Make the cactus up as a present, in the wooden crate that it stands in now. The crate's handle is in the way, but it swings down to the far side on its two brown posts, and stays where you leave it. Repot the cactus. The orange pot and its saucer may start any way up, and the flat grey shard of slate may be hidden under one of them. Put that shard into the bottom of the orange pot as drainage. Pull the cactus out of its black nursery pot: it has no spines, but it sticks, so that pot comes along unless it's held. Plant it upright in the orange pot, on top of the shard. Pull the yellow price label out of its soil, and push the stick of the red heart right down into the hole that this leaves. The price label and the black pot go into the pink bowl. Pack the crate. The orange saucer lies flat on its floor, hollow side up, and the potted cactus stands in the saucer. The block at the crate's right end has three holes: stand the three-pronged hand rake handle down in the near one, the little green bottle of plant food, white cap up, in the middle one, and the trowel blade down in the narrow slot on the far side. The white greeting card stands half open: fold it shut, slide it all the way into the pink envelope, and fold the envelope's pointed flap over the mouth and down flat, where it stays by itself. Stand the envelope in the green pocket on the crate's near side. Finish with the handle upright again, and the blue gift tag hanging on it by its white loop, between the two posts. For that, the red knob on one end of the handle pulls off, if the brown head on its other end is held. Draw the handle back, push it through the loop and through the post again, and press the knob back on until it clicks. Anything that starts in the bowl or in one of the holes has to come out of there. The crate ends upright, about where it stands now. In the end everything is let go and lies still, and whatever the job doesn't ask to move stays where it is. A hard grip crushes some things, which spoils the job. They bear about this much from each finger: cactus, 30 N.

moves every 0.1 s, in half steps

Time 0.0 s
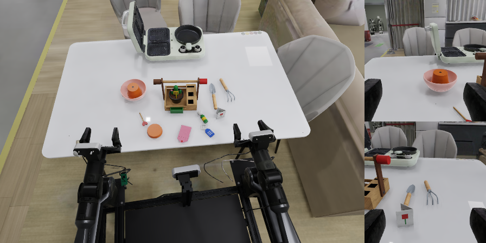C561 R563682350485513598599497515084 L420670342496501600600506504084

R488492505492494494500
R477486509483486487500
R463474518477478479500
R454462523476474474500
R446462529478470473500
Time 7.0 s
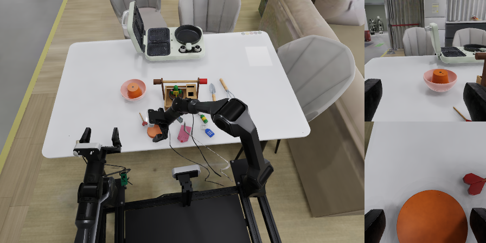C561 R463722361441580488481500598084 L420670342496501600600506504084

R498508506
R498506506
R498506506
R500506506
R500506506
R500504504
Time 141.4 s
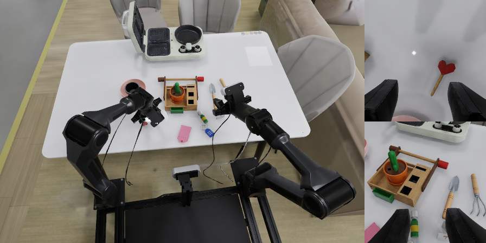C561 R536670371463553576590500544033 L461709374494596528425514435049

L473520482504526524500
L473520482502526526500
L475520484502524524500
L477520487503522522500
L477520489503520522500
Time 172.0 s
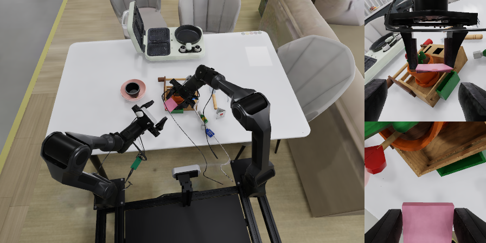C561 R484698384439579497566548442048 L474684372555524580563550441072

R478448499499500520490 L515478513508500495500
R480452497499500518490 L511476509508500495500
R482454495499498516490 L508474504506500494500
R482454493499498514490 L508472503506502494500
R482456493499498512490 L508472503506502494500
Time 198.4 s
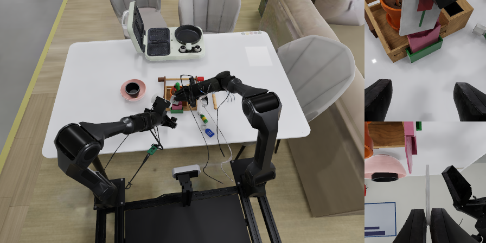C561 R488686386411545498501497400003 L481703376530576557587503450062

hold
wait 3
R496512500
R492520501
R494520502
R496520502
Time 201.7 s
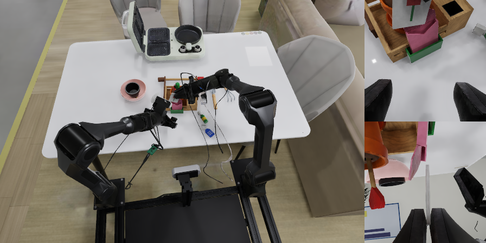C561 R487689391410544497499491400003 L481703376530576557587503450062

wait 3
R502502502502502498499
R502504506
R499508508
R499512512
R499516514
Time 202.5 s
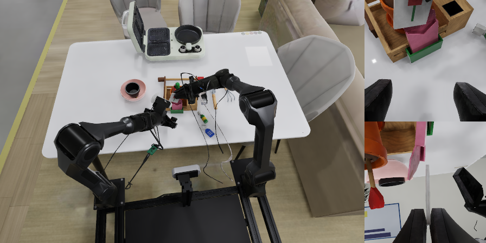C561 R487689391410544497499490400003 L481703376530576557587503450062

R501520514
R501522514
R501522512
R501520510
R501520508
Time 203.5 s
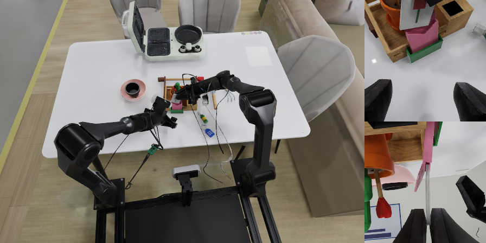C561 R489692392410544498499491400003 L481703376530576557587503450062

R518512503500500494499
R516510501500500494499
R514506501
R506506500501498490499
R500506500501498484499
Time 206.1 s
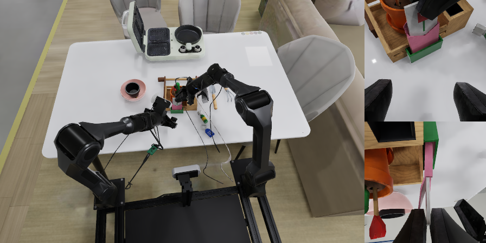C561 R488697391427568495501493400002 L481703376530576557587503450062

R500524502
R502520498
R502518498
R502518498
R502518498
R502518498
R502518498
R502518498
R502518498
R502518498
R502518498
R502518498
R502512498
R502506498
R502506498498498496514
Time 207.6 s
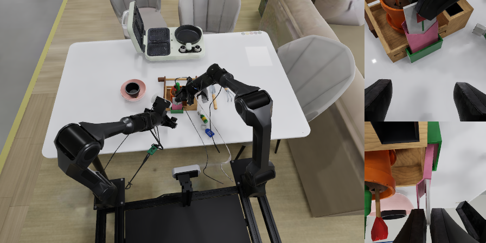C561 R488697391427568496500494400004 L481703376530576557587503450062

R502508498498500496508
R502508498
R502506498
R502506494
R501504492
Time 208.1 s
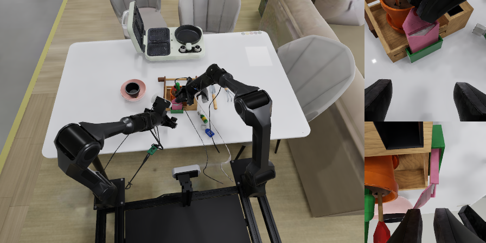C561 R489699392429570496500494400010 L481703376530576557587503450062

R500498494
R512486495
R524474496
R534464496
R540452499
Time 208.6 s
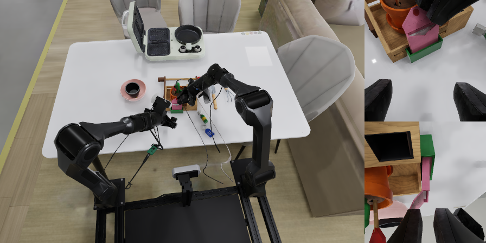C561 R492699390430571492501490401010 L481703376530576557587503450062

R528450506504500504500
R515450511508502506500
R505458512508502506500
R501460514510502507500
R501458514510502507500
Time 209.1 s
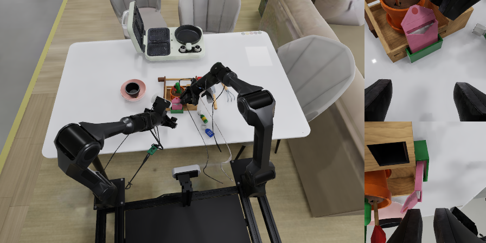C561 R494698389431571490502488401010 L481703376530576557587503450062

R501460514510502507500
R501464512508502506500
R499476510506502504500
R498486506
R498494502
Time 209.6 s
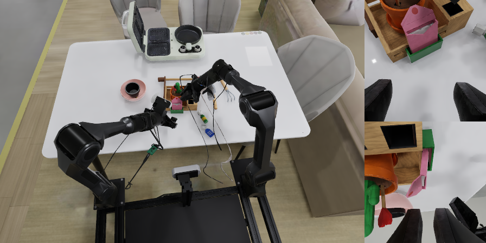C561 R495693391429570494501492400010 L481703376530576557587503450062

hold
hold
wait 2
R506498498510496497500 L483500523501498512500
R514496495522490493500 L467500546504496524500
R523494491533484488500 L448502561500498538500
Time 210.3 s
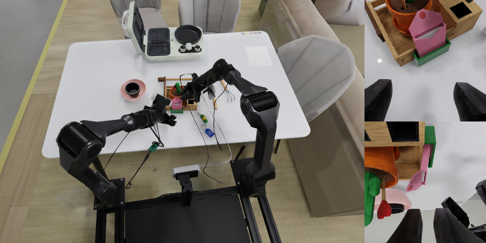C561 R495691390429571496505499400010 L478703380524577558587510451062

R529498490539482482500 L436506564493500546500
R520504493529488486500 L453506541492502534500
R522504493531486484500 L460510528484508529500
R525504492535484482500 L462512526478514529500
R529502490541478479500 L466512524472524526475
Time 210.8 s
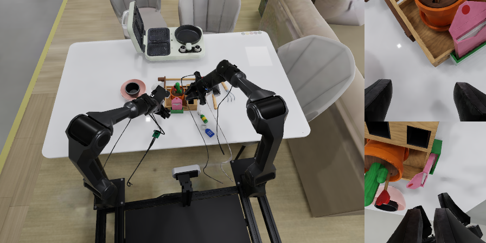C561 R501689387435576505517521404010 L469706390508586550580524445056

R531500492543478479500 L475512516469528522475
R532500494544476477500 L492508507469534512487
R534502496546476477500 L502504500470538506500
R534502498546476477500 L512498499472542496500
R534502500546476475500 L520492497475544490500
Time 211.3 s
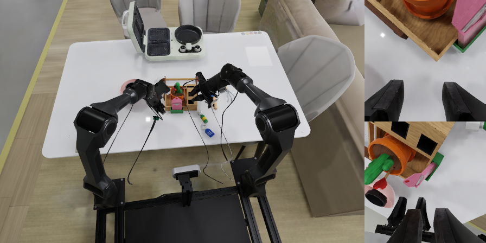C561 R507686384442580515535541416010 L469709392511595530564517425037

R534500502546476475500 L526484496481544485500
R534500502546476473500 L532480494483544481500
R536500504546476473500 L536472494487544477500
R536500506546476473500 L538468494490544475500
R536500508546476471500 L538462494494544472500
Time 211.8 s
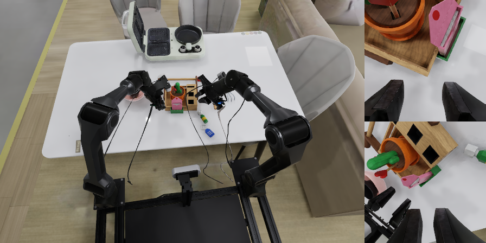C561 R514682379449581529556557440010 L475707394530594514536502407037

R533498510546476471500 L540458495496542470500
R533496510548476471500 L540452495500542468500
R533496512548476471500 L543448493502542466500
R533494514548476469500 L541452491502536466500
R533494516548476469500 L537456488502532468500
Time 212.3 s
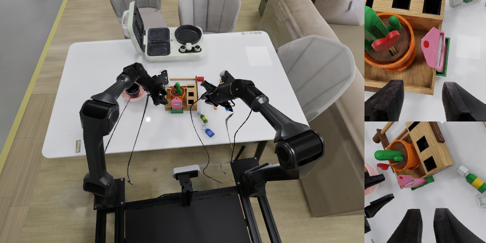C561 R520680376454579541573559467010 L481701397548587508510503401037

R531492516548474469500 L529470484500520476500
R529492516548474467500 L525478482497514482500
R529490518548476467500 L521478481495506486500
R529490518548476467500 L521478479495504486500
R527488520550476467500 L523478479493502488500
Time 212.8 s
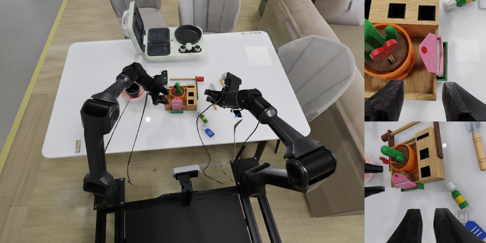C561 R527677373459574553586551496010 L483702397552585506503505400037

R523486519550474467500 L525482482493502488500
R521484519550474465500 L527490480493500488500
R521484519550476465500 L531492482495500488500
R519482519550476465500 L535492480495502488500
R517482519548476467500 L537494480495502488500
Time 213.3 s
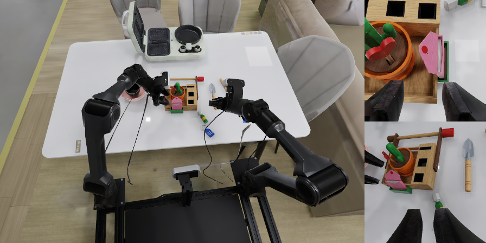C561 R532674369461567563592532523010 L484704397553585505503504400037

R508484525540482474500 L535490478493502488500
R504486526535486478500 L533488478493502488500
R504486526535486478500 L531486478493502490500
R504484524536486476500 L531486478495502490500
R500486528531488480500 L531482478495500488500
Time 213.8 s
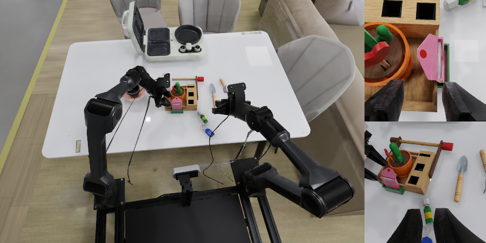C561 R535673368462562569592518535010 L485707397553585505503504400037

R498484528531488482500 L529484480495500488500
R498484526533486480500 L529486480493502490500
R496484526531486482500 L529484478493502490500
R494486528525490486500 L529484478493502490500
R492488532521494491500 L529484478493502490500
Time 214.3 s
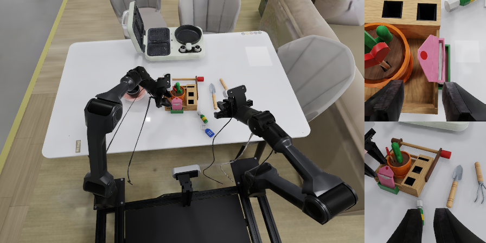C561 R537672367462558572590505543010 L486707397553585505503504400037

R490490533516496495500 L529484478493502490500
R490490533516496495500 L529484478493502490500
R490490533516496495500 L529484478493502490500
R490492529514498497500 L523486481495502492500
R492492524510500499500 L515488487496500494500
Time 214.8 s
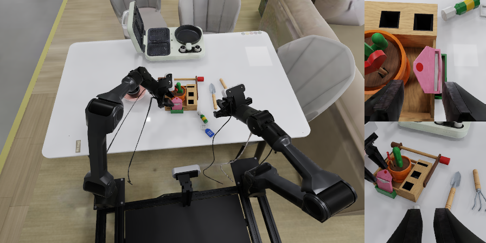C561 R536671369462555574589500545010 L489706396556583504503503400037

R495492516508500501500 L505492490
R497490510506500502500 L501492492
R498490504 L498492496
R498496502 L498492498
L498492500
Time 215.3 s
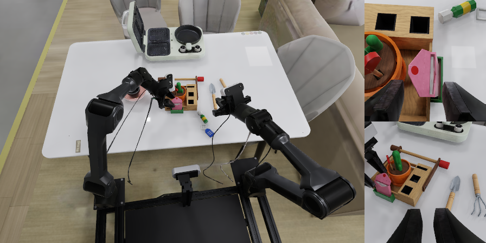C561 R536670371462553576589499545010 L490706395557582504504502400037

L498494500
L498496500
hold
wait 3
L500498494
L501494486
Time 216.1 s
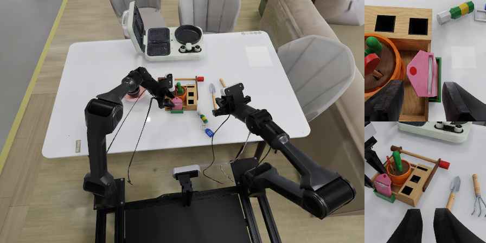C561 R535670371462553576589500545010 L490705394557582503503502400037

L503492478
L508490476
L515490477
L519492481
L521498481
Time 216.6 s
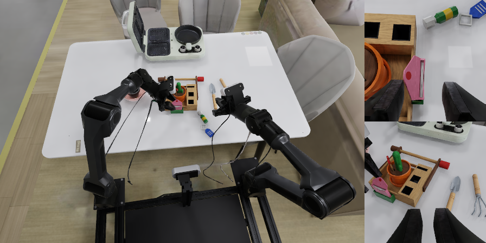C561 R535670371462553576589500545010 L492702388557582502502501400037

L521502481
L521504481
L521506481
L515510483
L513512485
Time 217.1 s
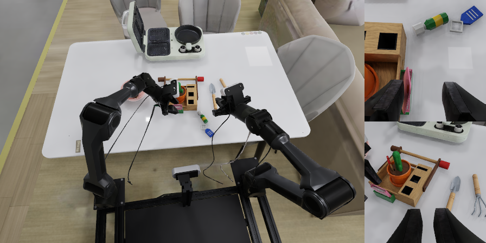C561 R535670371462553576589500545010 L495702384557582503502502400037

L509516485
L507518482
L505518484500498500500
L503518486
L503520492
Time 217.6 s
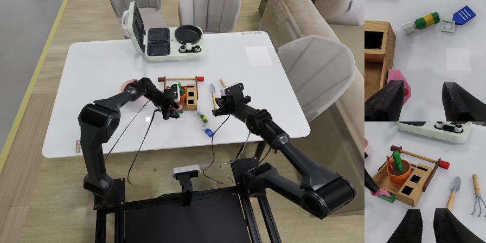C561 R535670371462553576589500545010 L496704379557582502504500400037

L502522496
L502524504
L501528510
L499524518
L498524524
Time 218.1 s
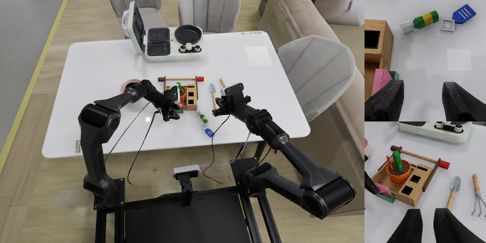C561 R535670371462553576589500545010 L496706379558582503503501400037

L498522530
L498516534
L496514532
L494514528
L493514520
